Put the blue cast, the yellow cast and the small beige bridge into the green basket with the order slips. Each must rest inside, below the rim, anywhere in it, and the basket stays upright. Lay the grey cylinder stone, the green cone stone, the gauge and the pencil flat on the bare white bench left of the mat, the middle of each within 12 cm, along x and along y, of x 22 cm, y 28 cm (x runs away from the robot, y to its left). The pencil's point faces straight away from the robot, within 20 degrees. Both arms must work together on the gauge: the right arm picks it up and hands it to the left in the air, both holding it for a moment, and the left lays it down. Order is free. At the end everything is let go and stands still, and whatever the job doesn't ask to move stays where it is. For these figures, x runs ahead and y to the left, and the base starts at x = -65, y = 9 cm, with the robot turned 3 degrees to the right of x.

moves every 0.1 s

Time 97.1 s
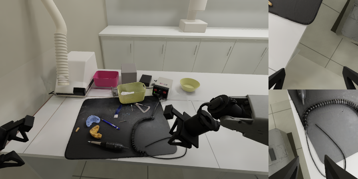C536 R533608325450584519535500594039e659559271 L407608310528595513542500409089e359573202 E500536

B520497500
B520497500
B520497500
B520497500
B520497500
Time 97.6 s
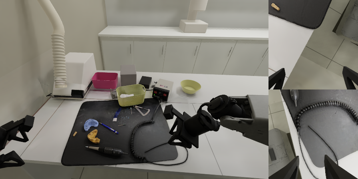C535 R535611323450584519536500593039e661562269 L409611310528595513542500409089e360576201 E500536

B519497500
B519497500
B519497500
B520497500
B520497500
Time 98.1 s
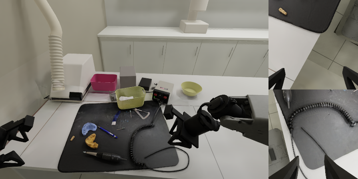C535 R534610323450584519536500593039e660561268 L408611310528595513541500409089e358576202 E500536

B520497500
B520497500
B520497500
B520497500
B520497500
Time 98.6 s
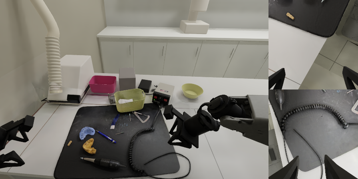C536 R536606321450584519536500593039e662557267 L410607307528595513542500409089e361571199 E500536

B520497500
B520497500
B520497500
B520497500
B519497500
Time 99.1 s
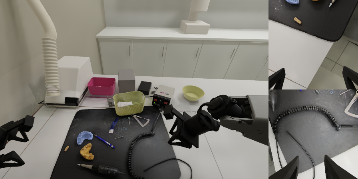C536 R534609321450584519536500593039e661560266 L409610308528595513542500409089e359575200 E500536

B519497500
B519497500
B520497500
B520497500
B520497500
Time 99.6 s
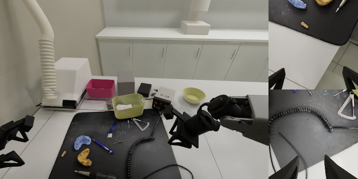C536 R531605328450584519537500593039e656556272 L405606315528595513541500409089e355571207 E500536

B520497500
B520497500
B520497500
B520497500
B520497500
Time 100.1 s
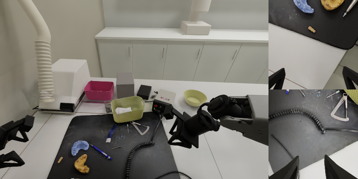C535 R536607325450584519537500593039e662558269 L410607312528595513541500409089e360572205 E500536

B520497500
B520497500
B520497500
B519497500
B519497500
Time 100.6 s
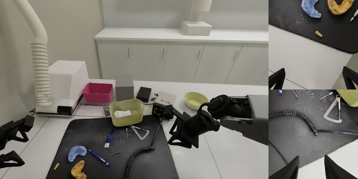C536 R535609323450584519535500594039e662560269 L410609309528595513542500409089e361574201 E500536

B519497500
B520497500
B520497500
B520497500
B520497500
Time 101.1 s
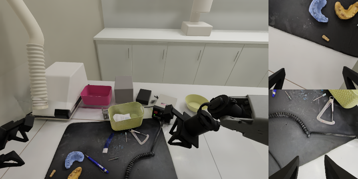C536 R533609325450584520538500593039e658560268 L407610314528595512540500408089e355575207 E500536

B520497500
B520497500
B520497500
B520497500
B520497500
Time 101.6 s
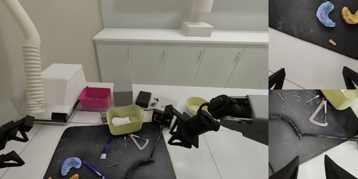C536 R535614327450584519536500593039e661565272 L409615314528595513542500409089e359580205 E500536

B520497500
B520497500
B515498500
B510499500
hold
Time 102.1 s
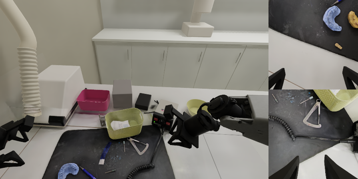C535 R529608326450584519536500593039e655559271 L403608313528595513542500409089e353573205 E501538

hold
hold
E570653
E570653
E533606
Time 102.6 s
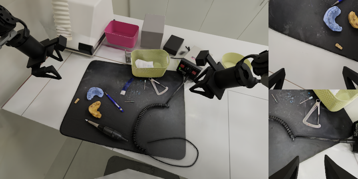C559 R555603317457584531559500581039e662554231 L430604337530595505516500401089e354569246 E514560

E500532
hold
hold
R505498491497500496500 L500499500500500500460
R511498482495500492500 L500499500500499500460
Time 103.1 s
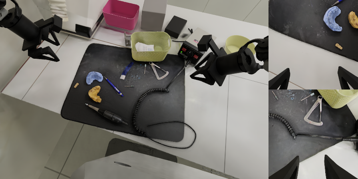C566 R556605311457586528558503581039e664551228 L431602332530595505517500402064e356567240 E514566

R513493481495500491500e501446499 L500499500500500500460
R513487482496500490500e501448497 L500499500500500500480
R513490483496500491500e501452497 Le503492496
R511492485496500492500e500460499 L500497499e503487495
R506490493499500495500 L499493502
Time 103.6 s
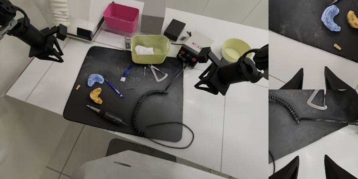C566 R560611307466591523559502581039e664544229 L430611332530595504518498402033e356572240 E514566

R502490498500500497500 L499491503
R501496496498500497500 L499495503
R501496494497500497500 L500497500
R501495495498499497500 L499495499
R501495496498499497500 L499494499e503490496
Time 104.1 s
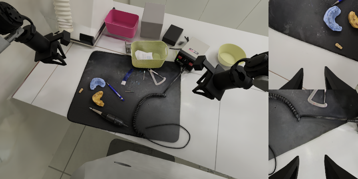C566 R558614307468592522557500582039e662543234 L425613333530595506520500402033e354569237 E514566

R502496496498500497500e499487502
R502496494497500497500 L501502499
R501495495498500496500 L500498500
R501495496498500497500 L500499500
R500495495497499497500
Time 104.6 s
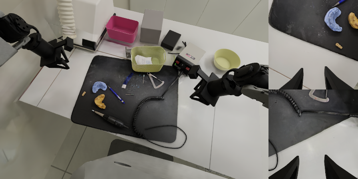C566 R562627301471594520559500581039e662551228 L429625334530595506518501402033e355575238 E514566

R502496496498500497500 L501508499
R502496495497500496500 L500505500
R500495495497499497500 L500498501
R501495496498500497500 L500498502e502486499
R501494495498500497500
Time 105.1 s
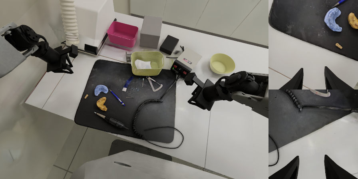C566 R561640298474595518558501581039e660559228 L427637331530595506518501402033e355579235 E514566

R502496495498500496500 L501508499
R502496494497499496500 L500507498
R501495495497499496500
R500494496498500497500 L500498502
R500494495498500497500 L501502500501497500500
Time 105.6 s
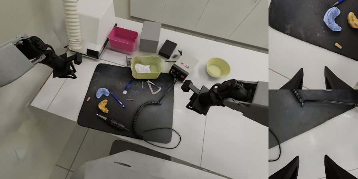C566 R563647298477596516558501581039e660561231 L428644334530595507519501402033e356579238 E514566

R502497496498500496500 L502511495500495500500
R501497494497499496500 L503515488498492501500
R500495495497499497500 L503513489499489502500
R500494495498500497500 L506513489499485502500
R501494495498500497500 L507515486499482502500e512508482
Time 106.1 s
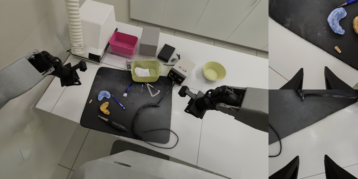C566 R565654298481597513558500581039e659563234 L428656333525596512539502408033e360585235 E514566

R502496495498500496500e497487502 L509521483499482502500e516511479
R502496495497499496500 L511521478497483501500
R501494495498499497500 L511518481497482501500
R500494495498500497500 L512518482497482501500
R501496495497500496500e496487502 L504519482496480505500e483442532
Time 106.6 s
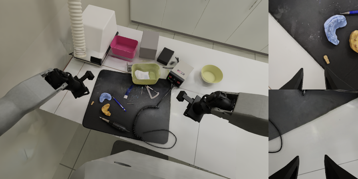C566 R567665294484598511559500581039e659569233 L435673325523596516562498421033e364595229 E514566

R501496493497499496500e495485503 L499522480496477507500e493454525
R500495497498499497500 L499526478496476507500e499474516
R498494498 L499530476495477506500e502492508
R498496501 L500529478495481505500
R499498502 L500520484497489504500
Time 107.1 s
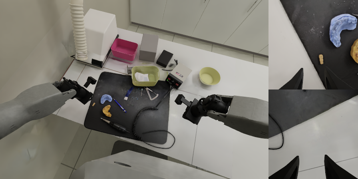C566 R565671292486599510560500580039e653574230 L433686322513598517581500441033e358593238 E514566

R499498501 L503515487498494502500
R499498501 L500513490499494502500e499496507
R499498501 L501513488498493502500e498493509
R499498501 L498511491498496503500
L498510493499496503500
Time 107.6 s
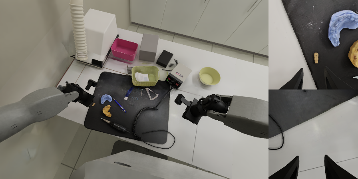C566 R564671292486599510560500580039e653574231 L434689319510598516586499449033e359594239 E514566

L500511491499494502500e500497506
L502512488498496501500e499495507
L497509492
L494505499500500503500
L495506495
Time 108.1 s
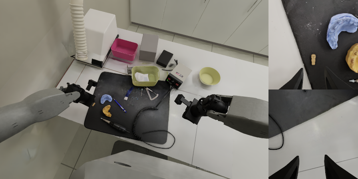C566 R564671292486599510560500580039e653574231 L435690319511598516589498454033e359594240 E514566

L496508493499501503500
L496509492499501503500
L498505495
L498502498
L498501499
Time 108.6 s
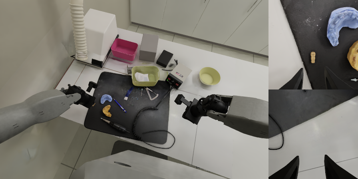C566 R564671292486599510560500580039e653574231 L435692317509598516589499454033e359594240 E514566

hold
hold
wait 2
R500499500500500500500 L501502499
L501504499
L502505499e498491513
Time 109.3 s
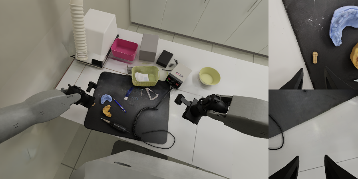C566 R564671292486599510560500580039e653574231 L435693317508598516588500453033e359594240 E514566

L502506499e497488516
L499502504
L498498513
L500500500500500500500
L500500500500500500500
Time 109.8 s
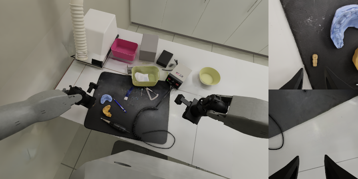C566 R564671292486599510560500580039e653574231 L434695318508598516588501453033e359592244 E514566

hold
hold
L502502499
L503505499
L504506499500501499500e500496509
L504505500e500494512
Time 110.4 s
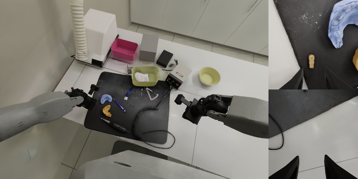C566 R564671292486599510560500580039e653574231 L435698316508599515588501453033e359593245 E514566

L501502506
L499499512
L501503505
L502506501e501497508
L503506500e500495510
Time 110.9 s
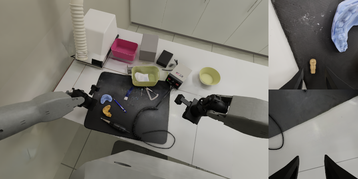C566 R564671292486599510560500580039e653574231 L435702315508599515588500452033e360593248 E514566

L501502504
L498500510
L500502506
L501505501
L503506499e501499507
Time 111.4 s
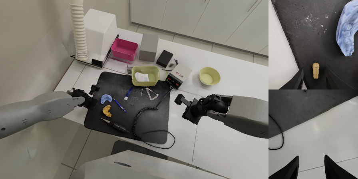C566 R564671292486599510560500580039e653574231 L434704318507598516588502452033e360593249 E514566

L503505499e501497508
L500500500500500500500
L500500500
L501501498
L501501498
L501501498499500499467
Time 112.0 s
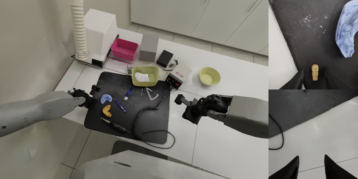C566 R564671292486599510560500580039e653574231 L435704318507598516588501452033e360592251 E514566

L501501497499500499467
L500501498499500500482
L504501496499500499492
L503501496499500499492
L503501496499500499492
L504501496
L504501497
L503500497
L503501496
L503501497
L503500497
L503500497
L503501497
L504493497
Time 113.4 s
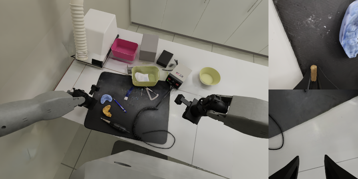C566 R564671292486599510560500580039e653574231 L434704319506598517588503452009e360591251 E514566

L505485496
L508475500499503500492
L509468505500505501492
L513465510500506501492
L518464513500507500492e499488516
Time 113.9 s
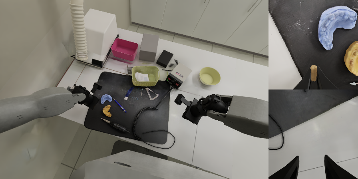C566 R564671292486599510560500580039e653574231 L440693318508599513585500447009e359588254 E514566

L519467513500506500492e501489518
L522469517500508501492
L526471522501509501492
R500499499 L530474522501510500492
L522484512500506499492e506493525
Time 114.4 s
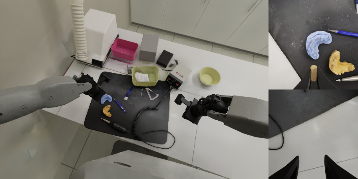C566 R564671292486599510560500580039e653574231 L450683323509599511578500437009e362588261 E514566

R501500498499500499500 L524483514500508501492e509484538
R502500497 L529477523500511501492e513476552
R502500496499500498500 L538472530500514501492e520469566
R501499497 L534474528500512501492e518469562
R502499497 L543473532500515502492e529463572
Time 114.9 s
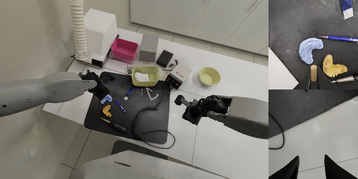C566 R564672292486599510560501580039e653574230 L456681325509599509573500432009e364585270 E514566

R502499497498500497500 L551474535499519503492e537459583
R502500496498500497500e495490503 L559473540499522503492e549452592
R501498497498500497500 L554475540500520503492e546456585
R499495499 L548481539501519503492e542464578
R499497499 L553488543501521504492e551465587
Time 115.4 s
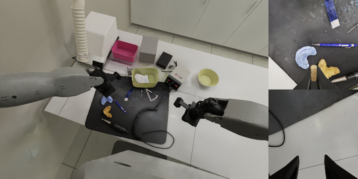C566 R569678294488599507557501582039e658577238 L467681328511599507570498429009e374585277 E514566

R501499498 L559490544500524505492e562461592
R501500497498500498500 L566488549500526506492e571456599
R501499498e497494502 L558486548501524506492e565457589
R500498498 L550487547502522506492e559460580
R500498499499500498500 L554491550503523506492e566461583
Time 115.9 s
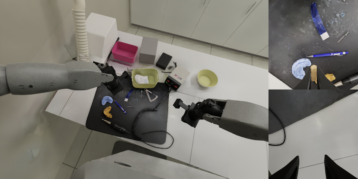C566 R569680293488599506557501582039e657578238 L477683331511599503561496421009e382583289 E514566

R501500497 L558493551502525507492e575460581
R501500497499500497500 L563492552502526507492e579463578
R501500497499500497500e497495501 L554489548503523506492e569466565
R500498498 L543488542503518506492e556472551
R500498498498499498500 L544491539503517505492e556478542
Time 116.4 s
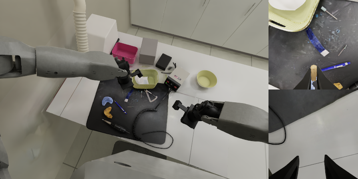C566 R569680287490599506558501581039e656576231 L492683338508600501542498409009e399575305 E514566

R501499498498499497500 L545492536502516504492e552487532
R500499496498500497500 L544494528501515504492e552490525
R499498496e498495501 L531496515500509503492e534496515
R500499498 L527500510500508503492
L526501512499509503492
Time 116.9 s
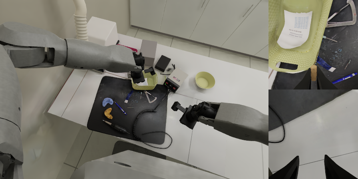C566 R570687289492600506558500581039e655581234 L508689348506600499524498403009e417580316 E514566

L528502520501510504492
L526498511500507502492
L522498509501505501492
L519499508500505501492
L516500512501505502492
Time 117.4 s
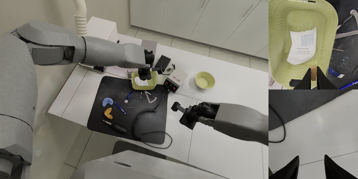C566 R570687288492600505558500581039e655581234 L518691355501600499511499401009e431582320 E514566

L514499509501504501492
L514498505500504500492e509511497
L510499504e505513495
L508502503500501500492
L503506499500502502492
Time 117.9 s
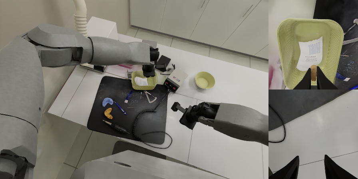C566 R570687288492600505558500581039e655581234 L523691359501600500505500400009e436585320 E514566

L506503500500503501492e505511495
L509499502e505513494
L505501500
L499504496
hold
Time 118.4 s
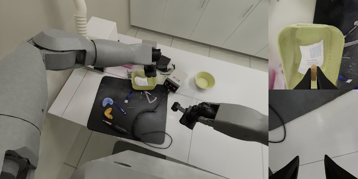C566 R570687288492600505558500581039e655581234 L526691360501600500503500400009e438588319 E514566

hold
hold
hold
hold
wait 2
R500499500500500500500 L502501501
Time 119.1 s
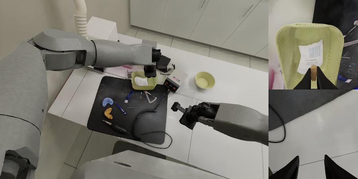C566 R570687288492600505558500581039e655581234 L526691359500600500503500400009e438588319 E514566

L503503501
L505504500
L505504499e503512494
L505505500e503515492
L503507499
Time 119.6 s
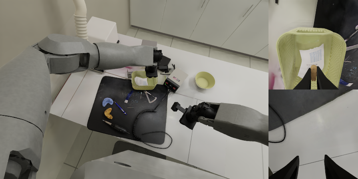C566 R570687288492600505558500581039e655581234 L528693360501600500503500400009e440592317 E514566

L501507499
L501506499
L502505500e502512493
L501506500e501513492
L500509498
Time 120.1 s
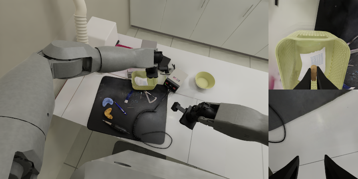C566 R570687288492600505558500581039e655581234 L529696361501600501503501400009e441596315 E514566

L498507498
L499506499
L500506501
L501506501e502510493
L501506500e502511492
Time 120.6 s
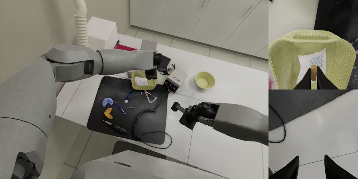C566 R570687288492600505558500581039e655581234 L528700360500600501503501400009e442599313 E514566

L500509496
L499507497
L500506499
L501506501
L501505501
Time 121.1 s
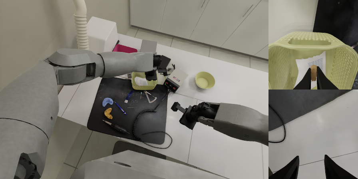C566 R570687288492600505558500581039e655581234 L528703360500600500504500400009e443602312 E514566

L501506499
L501506499e502509494
L500506500e502509493
L499508498
L500507499
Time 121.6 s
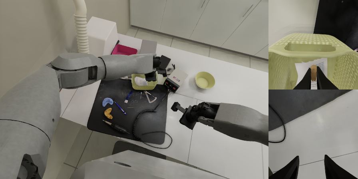C566 R570687288492600505558500581039e655581234 L528706360500600500504500400009e445605310 E514566

L501505500
L501506500
L501507499
L501506499
L501506499
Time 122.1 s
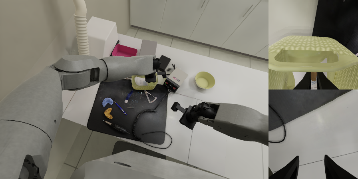C566 R570687288492600505558500581039e655581234 L528710360500600499504499400009e446606309 E514566

L501506501
L500505501
L500505500
L501506500e503507494
L501506500e504507494
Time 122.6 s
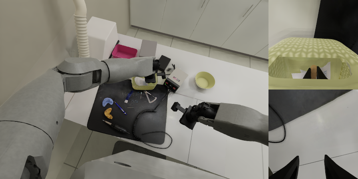C566 R570687288492600505558500581039e655581234 L528713360499600501504501400009e448608308 E514566

L500508497
L501507499
L501506500
L501506499
L501506499
